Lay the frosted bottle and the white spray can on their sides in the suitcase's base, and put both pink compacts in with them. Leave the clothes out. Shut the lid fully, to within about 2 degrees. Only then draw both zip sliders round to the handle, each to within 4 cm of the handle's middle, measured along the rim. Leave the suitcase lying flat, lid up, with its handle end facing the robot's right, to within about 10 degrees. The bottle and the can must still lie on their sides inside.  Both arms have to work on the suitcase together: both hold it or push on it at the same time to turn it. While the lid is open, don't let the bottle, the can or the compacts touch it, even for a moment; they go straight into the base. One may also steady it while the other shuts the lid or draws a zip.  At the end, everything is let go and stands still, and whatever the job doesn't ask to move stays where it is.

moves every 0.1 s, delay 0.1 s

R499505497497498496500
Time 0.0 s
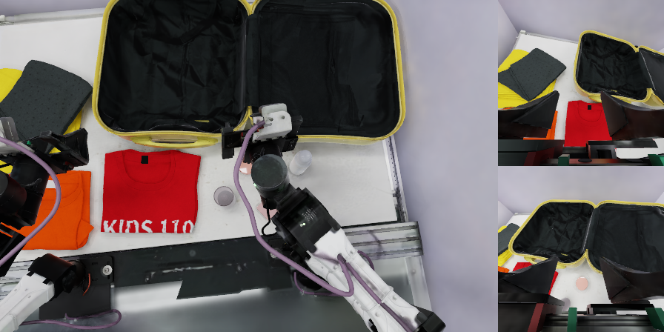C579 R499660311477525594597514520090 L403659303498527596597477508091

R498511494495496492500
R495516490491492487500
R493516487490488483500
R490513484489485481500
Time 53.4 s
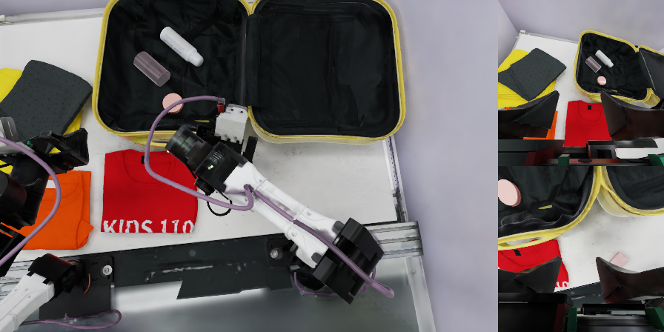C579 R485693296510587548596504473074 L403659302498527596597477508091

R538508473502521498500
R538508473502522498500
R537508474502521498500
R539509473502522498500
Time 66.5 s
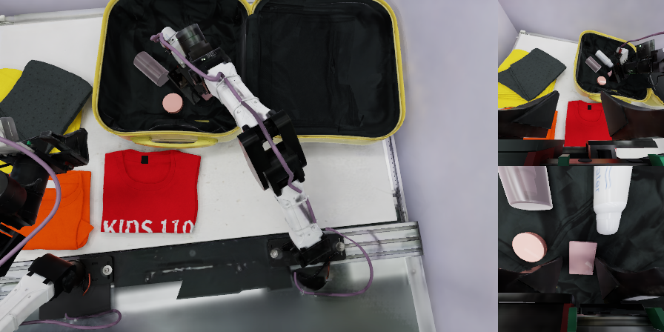C579 R464715354466588534572500570069 L403659302498527596597477508091

hold
R501499499
R501499499
R504492496499501498500
R506486493497501497500
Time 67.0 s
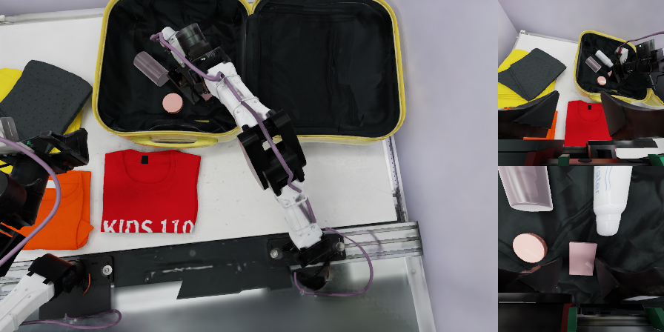C579 R463715354466588534572501570069 L403659302498527596597477508091

R510466494499504498500
R513449497502507498500
R524437497507513500500
R534424497511519501500
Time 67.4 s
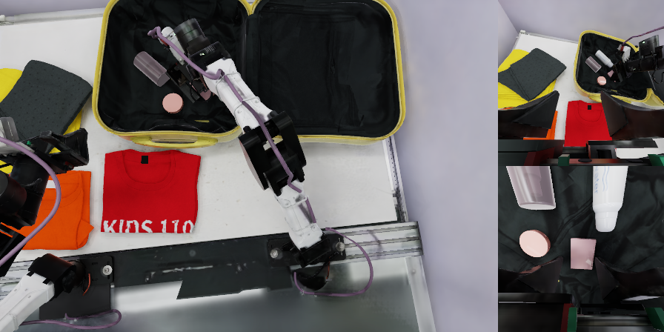C579 R464710353468589532573501569069 L403659302498527596597477508091

R530432498511517502489
R539436497512519502489
R546449494510520502492
R554465490507521500477
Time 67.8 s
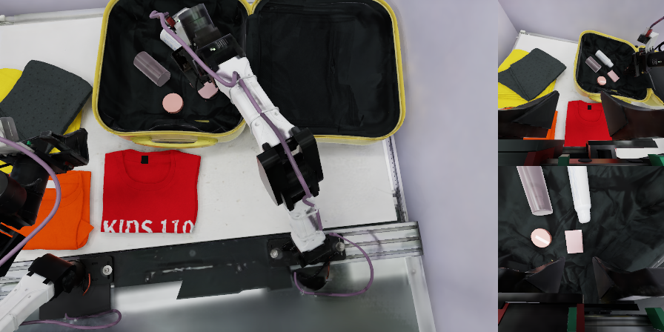C579 R472691353471584545581496558059 L403659302498527596597477508091

R555466494509521501477
R551466498510520502484
R549472498510519502500
R548477499510518502500
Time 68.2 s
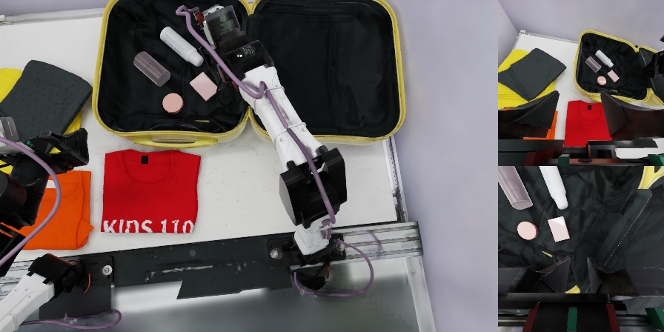C579 R488684350480583552590494543037 L403659302498527596597477508091

R549481498510518501500
R551483497510518501500
R551483497510518501500
R551484496510519501500
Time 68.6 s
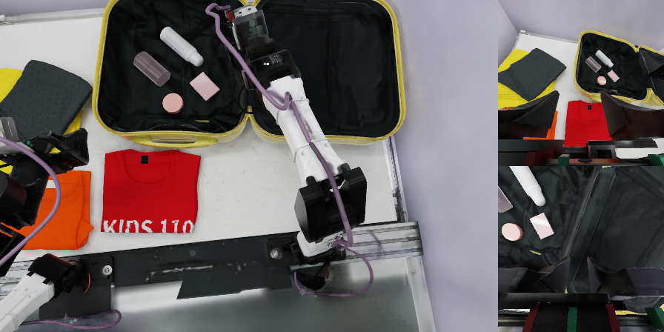C579 R502682348488581558595493529037 L403659302498527596597477508091

R536485499509514501500
R535487498509514501500
R537489496509514501500
R547491493509517500500
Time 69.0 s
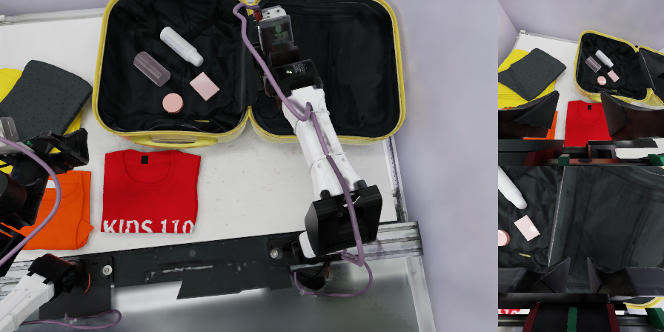C579 R514681347495578562598493517037 L403659302498527596597477508091

R538489495509514500500
R538487496510514500500
R538489495511514500500
R546492492510517500500
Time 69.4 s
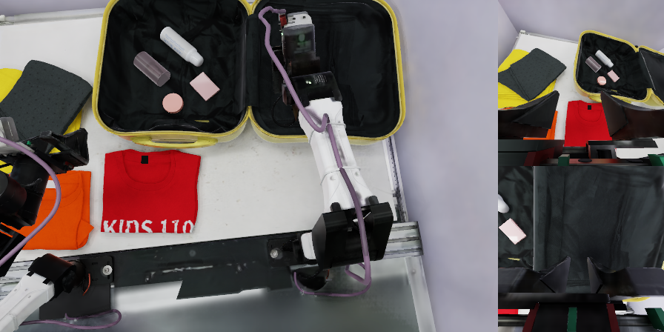C579 R525681344502576565600493505037 L403659302498527596597477508091

R538491494509515500500
R537489495510515499500
R537491494510514499500
R546494490510517499500
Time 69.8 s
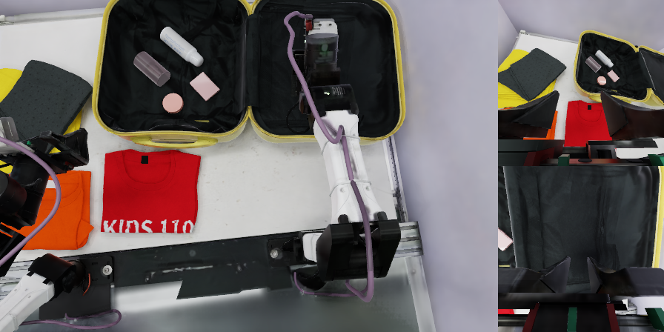C579 R536681342510574567599493493037 L403659302498527596597477508091

R538492493509514499500
R537491493510514499500
R537491492511514499500
R545494487511517499500
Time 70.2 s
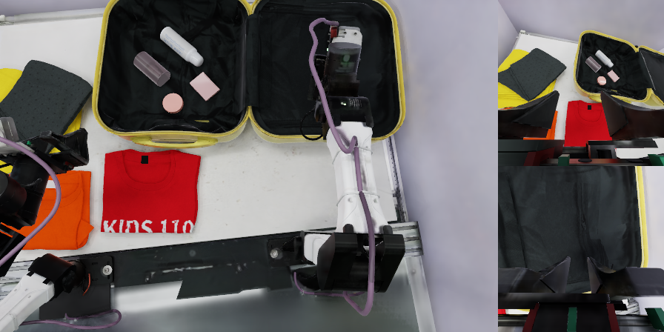C579 R548681339518571568598493481037 L403659302498527596597477508091

R536492490509514499500
R535491492510514498500
R536492491511514498500
R545495486511517498500
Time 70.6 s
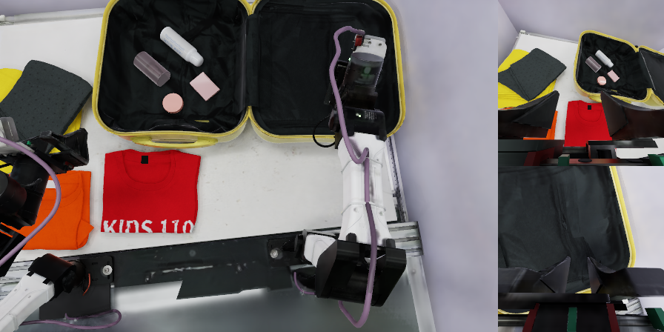C579 R559681336527568568595494469037 L403659302498527596597477508091

R536493488509515498500
R535491490510514498500
R535491489511514497500
R543494483511517497500
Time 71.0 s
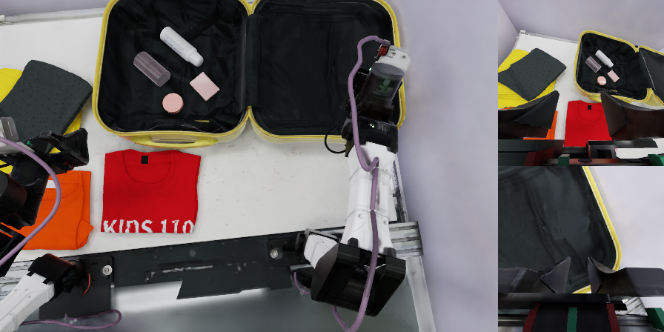C579 R570682332536565567590495457037 L403659302498527596597477508091

R535493486510514498500
R530493488509513498500
R525494489508511498500
R526497487507511498500
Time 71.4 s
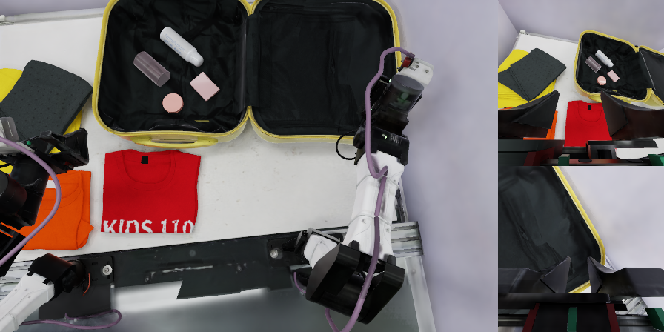C579 R580683327544562565584497446037 L403659302498527596597477508091

R524497486507511498500
R520496489507509498500
R515494492506508498500
R513493493506507498500
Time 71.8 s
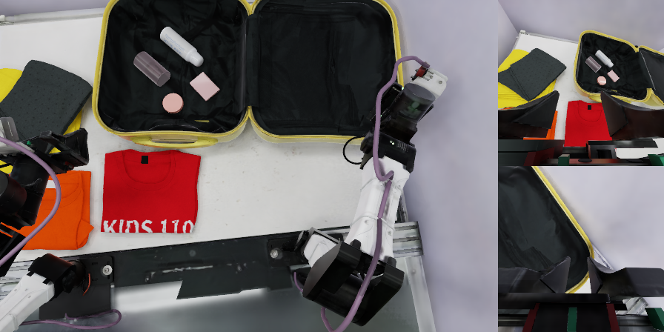C579 R587684323549561562579498439037 L403659302498527596597477508091

R511493494506506498500
R512494494506506497500
R511495493506506497500
R511495493506506498500
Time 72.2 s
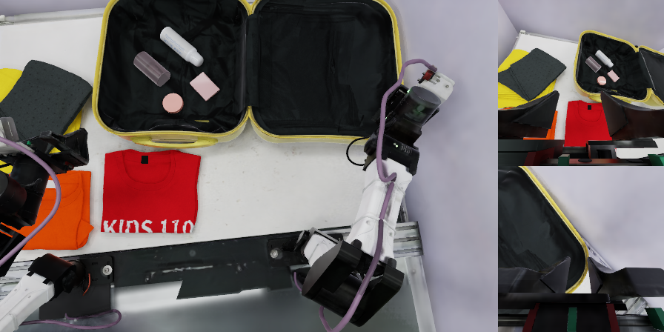C579 R590685322552561560577498436037 L403659302498527596597477508091

R510494494506506498500
R508493496506505498500
R504493498505504498500
R503493498505503498500
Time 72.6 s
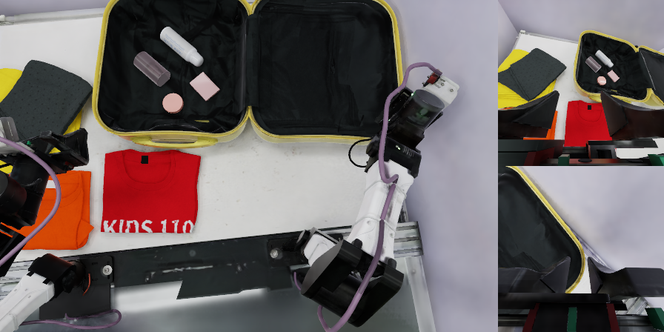C579 R592685321553560560575499434037 L403659302498527596597477508091

R503494498505503498500
R503494498504503498500
R503494498504503498500
R503495499503502498500
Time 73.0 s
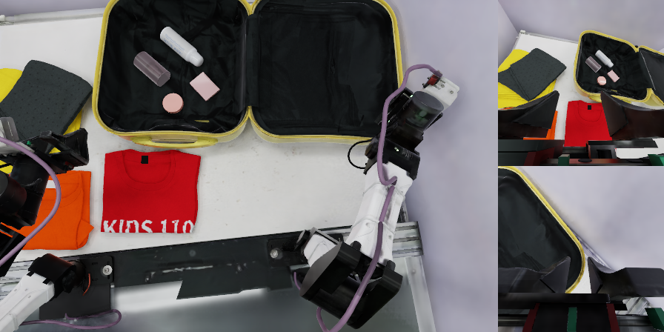C579 R592684321554559560575500433037 L403659302498527596597477508091

R503497499
R502500499
hold
hold
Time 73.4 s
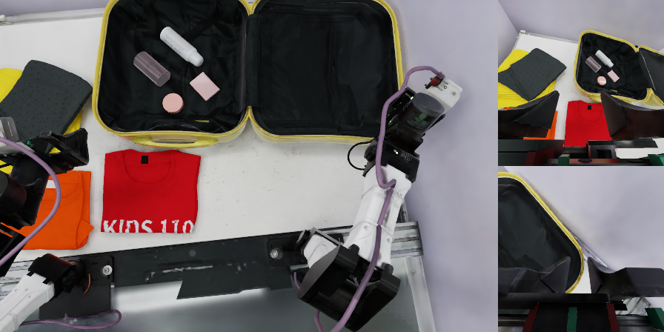C579 R592683320556556561574500432037 L403659302498527596597477508091

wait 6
R501504501500500500500
R502507502502500499500
R502516501
R502520500501500499500
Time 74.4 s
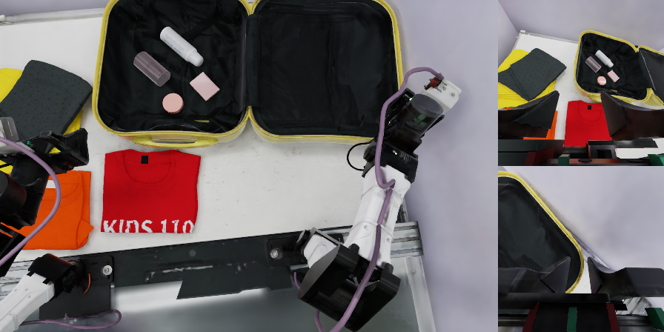C579 R592684320556556561573500432037 L403659302498527596597477508091

R503519499
R504511502
R504509502501500499500
R503508503
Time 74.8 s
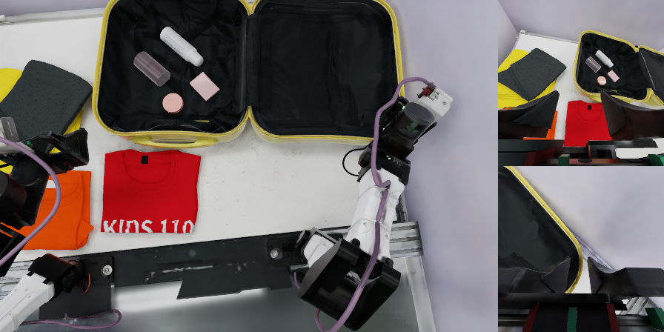C579 R592690319557556560573500432037 L403659302498527596597477508091

R503510502
R502511501499500500500
R502510501
R502509501
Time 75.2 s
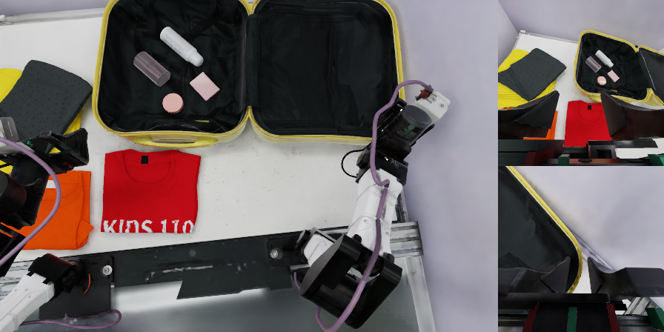C579 R593693319557556560573500431037 L403659302498527596597477508091

R502510500
R502509500
R502508500
R501508500
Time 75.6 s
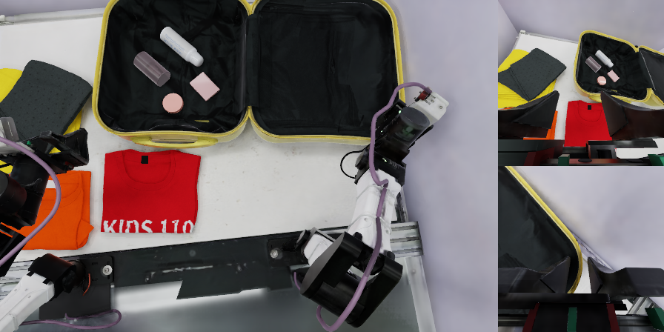C579 R593694319557554561573501431037 L403659302498527596597477508091

R501508499497499502500
R500508499497499502500
R500508499497499502464
R499507499497499502464
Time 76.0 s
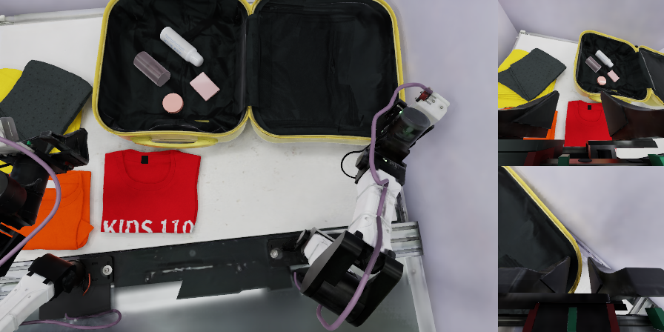C579 R594694319558554561572501431030 L403659302498527596597477508091

R498507498497499502477
R498507498496499502493
R498507498496499501493
R498507498497499501493
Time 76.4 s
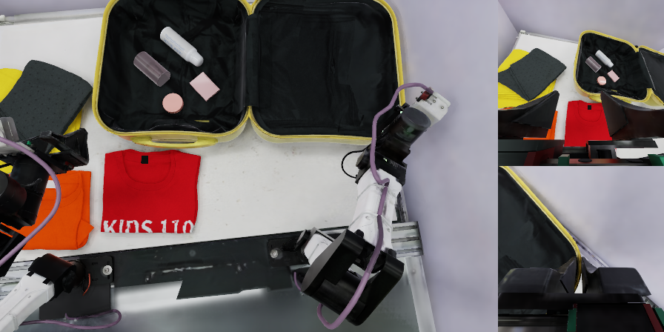C579 R594694319558554561572501431008 L403659302498527596597477508091

R497507497497499501493
R497507496497499501493
R497507496497499501493
R497506497497499501493
R497506497497499501493
R497506497497499501493
R497506497497499501493
R497506496497499501493
R497506497497500501493
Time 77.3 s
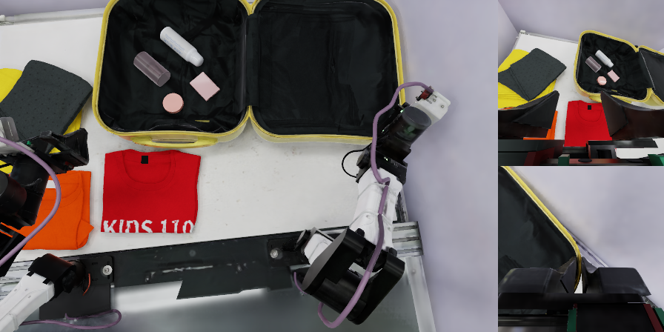C579 R594694320557554562573501431008 L403659302498527596597477508091

R497506497
R498506497
R498505497
R498505497
R498505497
R498505497
R498505497
R498505497
R498505497
R498505497
R498505497
R500494497497501497493
R502482498497502493493
R499468500498501489493
R497454502500501486493
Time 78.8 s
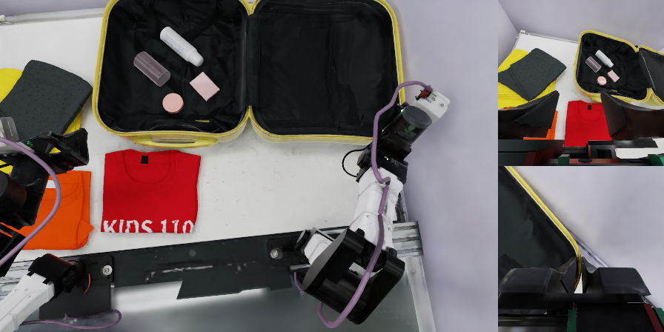C579 R594694319557555560573499432008 L403659302498527596597477508091

R498452503502500486493
R497438507506499483493
R497423513510498480492
R500423517513498480492
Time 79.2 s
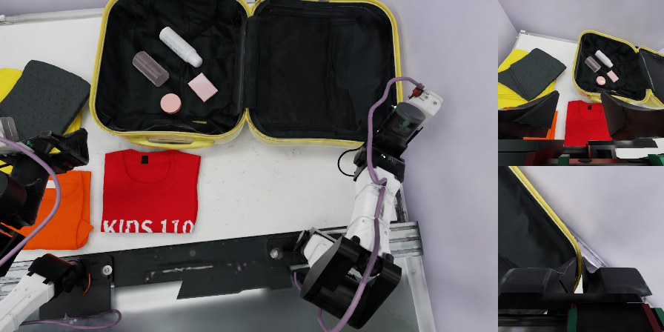C579 R591694315560560553572488432009 L403659302498527596597477508091

R503426521516498482492
R502418524519497481491
R502423525519497483491
R502425525520497483491
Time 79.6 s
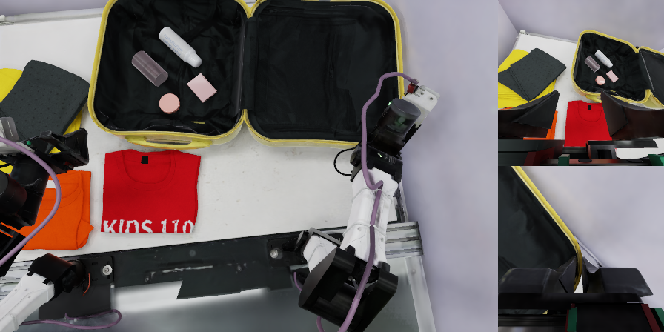C579 R591689314564558550571480433010 L403659302498527596597477508091

R502430525520496485491
R499420526521495483491
R500421526521496483491
R500422525521496484491
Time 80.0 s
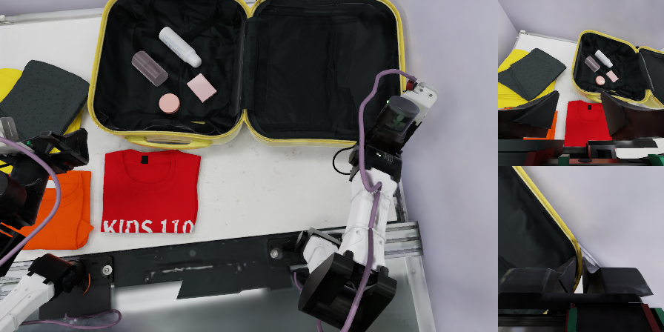C579 R590686314566556550570476433010 L403659302498527596597477508091

R500428525522496486491
R497418524520496482491
R497419524520496482491
R498421524521496483491
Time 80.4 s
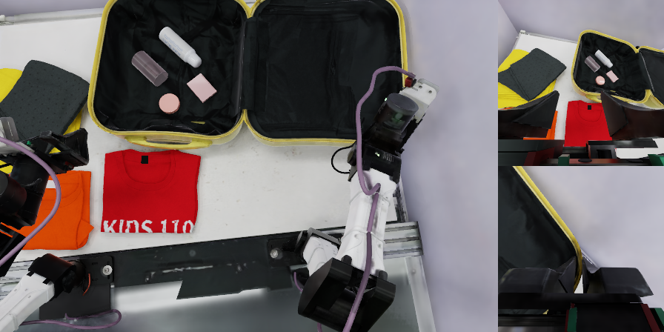C579 R590683314569553549569472434010 L403659302498527596597477508091

R499428523522496486491
R496420522521496483491
R496420522521496483491
R496421522521496484491
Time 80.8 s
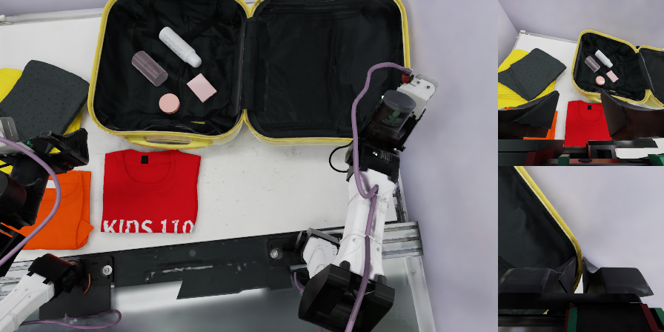C579 R590679314571550549568467435011 L403659302498527596597477508091

R497428522522496487490
R495421520521496484490
R495422520521496484490
R495423520521496485490
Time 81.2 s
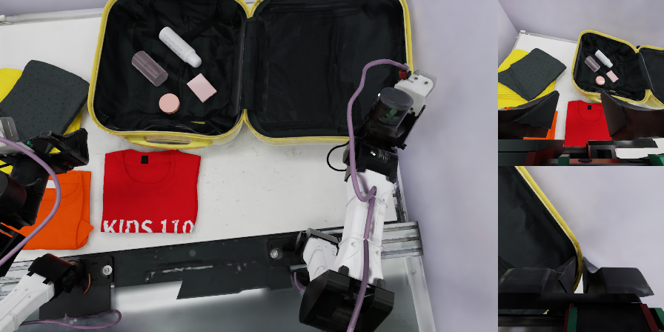C579 R589675314574547549567463435011 L403659302498527596597477508091

R496429520522496487490
R492420520521496484490
R492422520522496485490
R493423520522496486490
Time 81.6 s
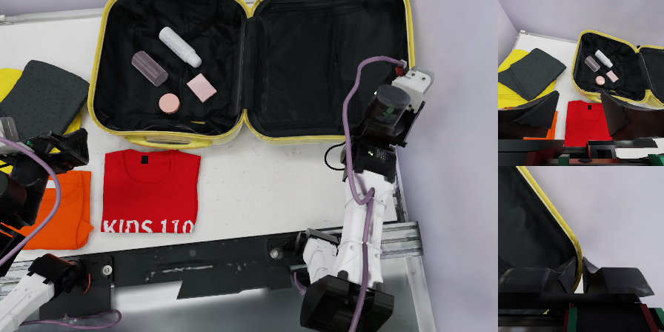C579 R589671314576543549565458436011 L403659302498527596597477508091

R494431518523496489490
R490421518523496486490
R490422518523496486490
R491423518523496487490
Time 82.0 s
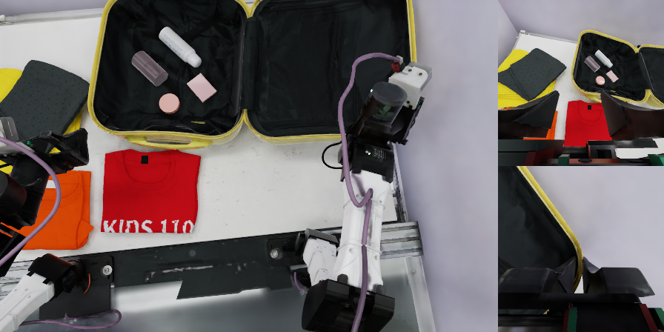C579 R588668315578540548563454437011 L403659302498527596597477508091

R488417517523496485490
R489422517523496487490
R489425517523495488490
R491432516524495490490
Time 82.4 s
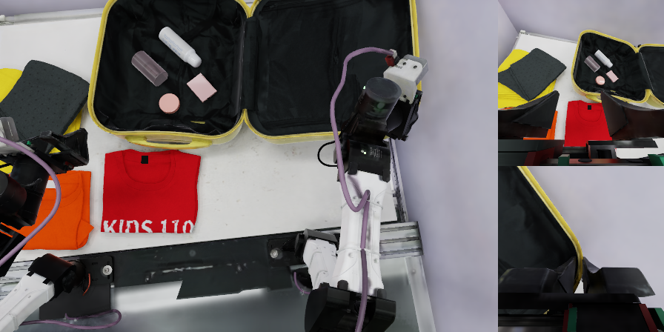C579 R587662315580535548559449438012 L403659302498527596597477508091

R486423515524495488490
R486424516524495488490
R486426516524495489490
R482421515525495487490
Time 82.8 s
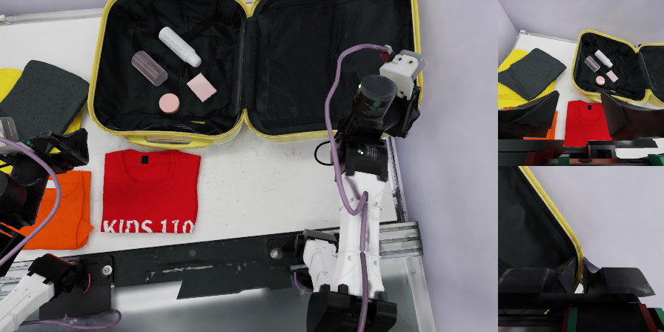C579 R585658315582531549557446438012 L403659302498527596597477508091

R484426515525495489490
R485429515525495491490
R481422515526494490490
R483427514526494491490
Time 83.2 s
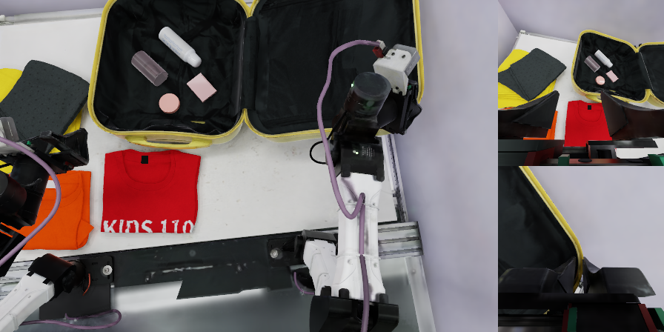C579 R584653316584525549553441439012 L403659302498527596597477508091

R484430514526494492490
R486435512526494494490
R479427512526494491490 L501500500
R480428511526494492490
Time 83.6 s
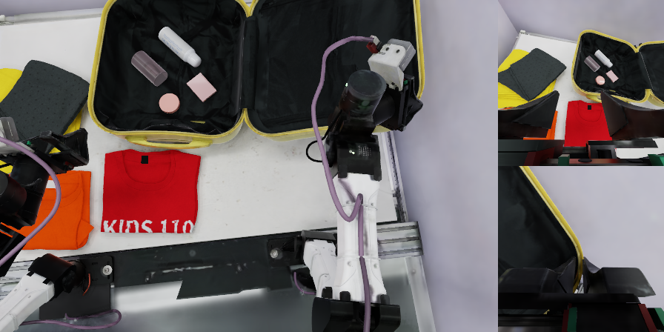C579 R582649317584521550551438440012 L403659302498527596597477508091

R481431511526494493490
R477428510526494492490 L500499501500501500500
R471420509526494489490 L501499501
R473423509526494490490
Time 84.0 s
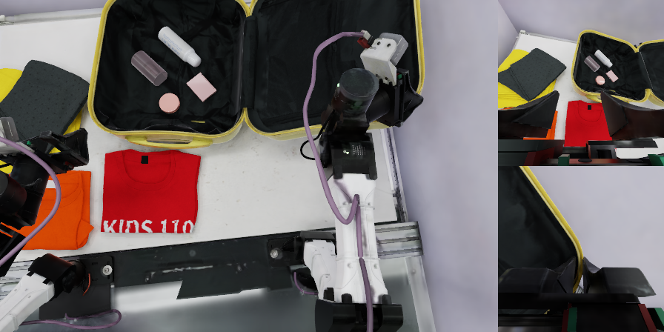C579 R579643317585514550546434440012 L403659302498527596597477508091

R477430508526493493490 L503499500
R474432506526493494490 L507495504501504500500
R466427505526494492490 L511492507502507499500
R470432504526494494490 L510491507503507499500
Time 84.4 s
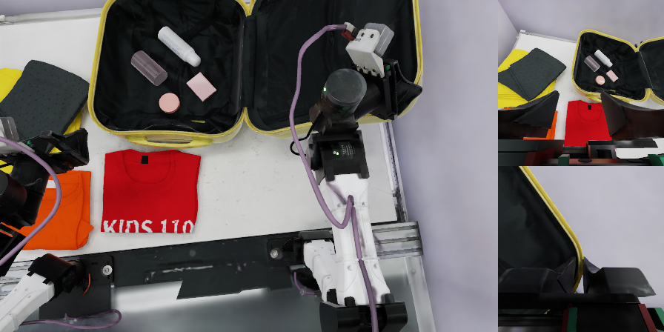C579 R573634318586504552539430440012 L403659303499528596597477508091

R466431503526493493490 L512486508504509499500
R475444503524493497490 L509484507505507499500
R469441502523491496490 L514478514506511499500
R463440501522490495490 L520472520507514499500
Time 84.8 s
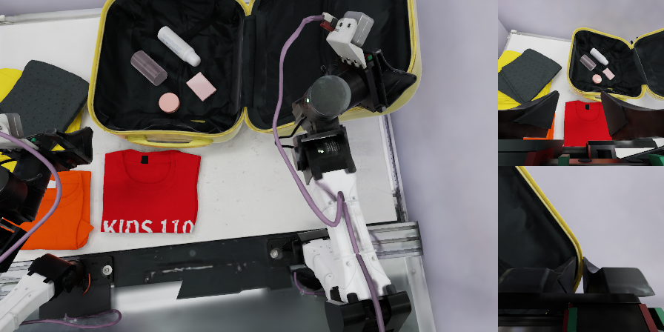C579 R567625319585494552533429438012 L406659304505528596597476502091

R458438501522488494490 L524467524508517499500
R452438501521487493490 L527465526509520499492
R451442500519486492490 L527464527510521499492
R453447499517487492491 L526465526510521499484
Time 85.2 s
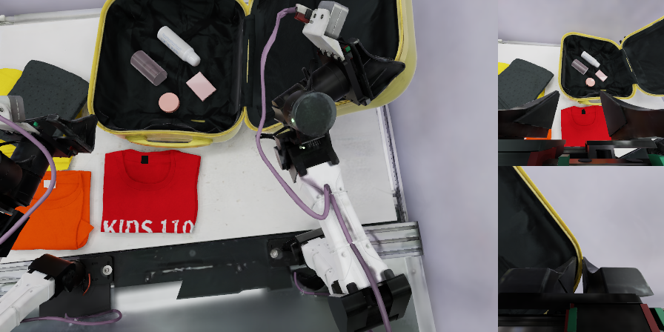C579 R556616320582485555530428437010 L411654312517525595596475489086

R452452498516487491491 L526466525511521499484
R451456498515487491492 L526466524511521499484
R451460498514488491492 L524466523511520499484
R449464499515486492492 L523467523511520499484
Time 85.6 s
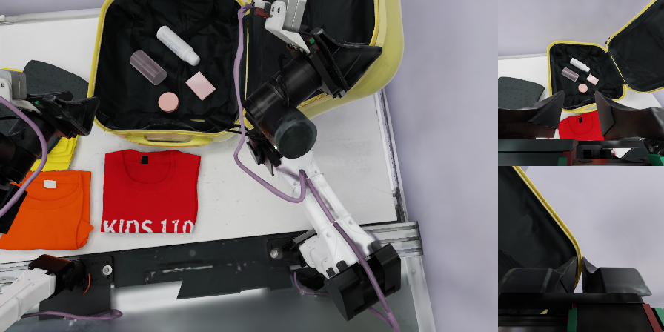C579 R543607321576477561529428437009 L416649320533520592593474473065

R448468500516485493493 L521468521511520499484
R447472501516485495493 L521469520511520499484
R459478501514487497493 L517474514509516500484
R458482501512486499494 L517474513510516500484
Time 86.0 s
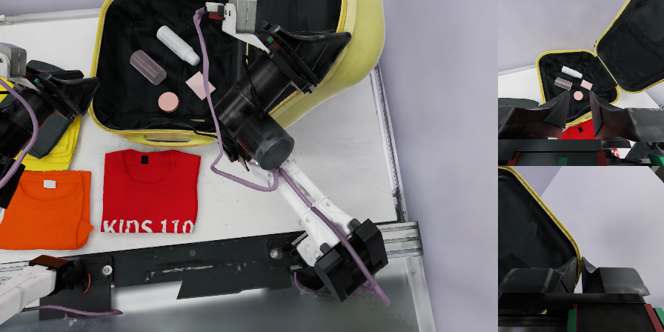C579 R529600322567467566530430435007 L421644328547515587587474458042

R456485500510485501494 L516474513510516500484
R449484501510482502494 L516473518511517500484
R457487500509484503494 L512478514509514500484
R456490499508484504494 L513479513509515500486
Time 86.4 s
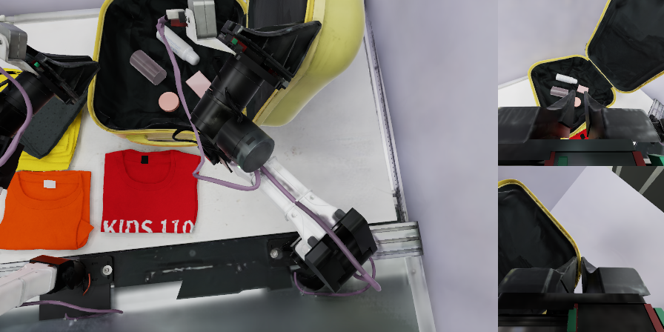C579 R518596323558461571533432435008 L425640333558510581581476446019

R455492498508484505493 L514478512509517500489
R449491498508483505493 L515474516511518499492
R445493497508482504493 L514476517511519499500
R446495497507483504492 L514479515511519499500
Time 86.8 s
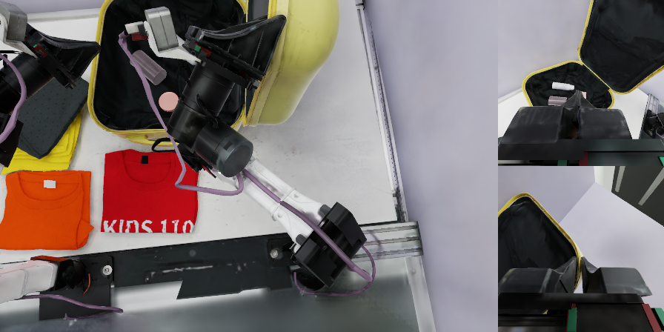C579 R505593324548456576539432437009 L429636339568505573572478435000

R449497496506484505491 L514479514511519500500
R451500496506485506491 L514479514511519500500
R452502496506486506490 L513480513510518500500
R455503495506487506490 L511482513510518500500
